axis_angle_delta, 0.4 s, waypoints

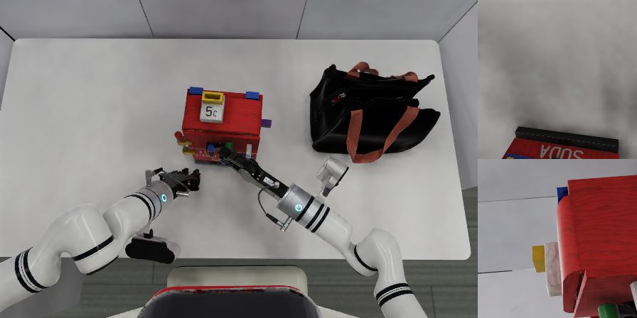R 331 13 196, 59 81 0, -1 1 -100, 24. L 313 99 104, 47 -29 -83, 17 96 -24, 20. Camera 147 -11 866, 25 0 -97, -1 -100 0

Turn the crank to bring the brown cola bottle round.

right position: -0.1 -0.6 -0.6; gripper: 2.4
left rotation: -0.81 0.47 0.36 0.1; gripper: 2.0
